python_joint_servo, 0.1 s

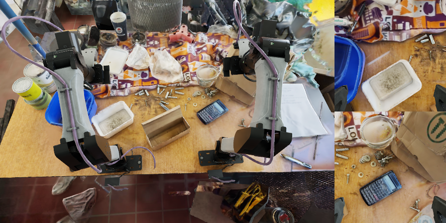R joints -14 75 92 -79 -6 -12, 275 -277 306, 47 0 -88, -1 -100 0, 90. L joints 12 75 89 -78 6 10, 279 274 293, 45 -1 -89, 1 -100 2, 90. Camera -179 25 874, 45 -3 -89, -7 -100 0
right.servo_j([-0.241, 1.305, 1.600, -1.387, -0.108, -0.205])
right.gripper.move(0.090)
left.servo_j([0.216, 1.317, 1.562, -1.366, 0.110, 0.182])
left.gripper.move(0.090)

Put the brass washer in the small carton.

right.servo_j([-0.230, 1.302, 1.580, -1.377, -0.107, -0.223])
right.gripper.move(0.050)
